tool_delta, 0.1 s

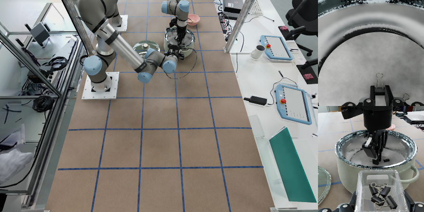R 117 866 925, 20 46 87, 98 0 -22, 64. L 167 945 1122, 0 100 0, 66 0 75, 18. Camera 1015, 0 88 48, 100 0 0

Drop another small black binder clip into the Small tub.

R500500500500500500460 L498496463500501500482
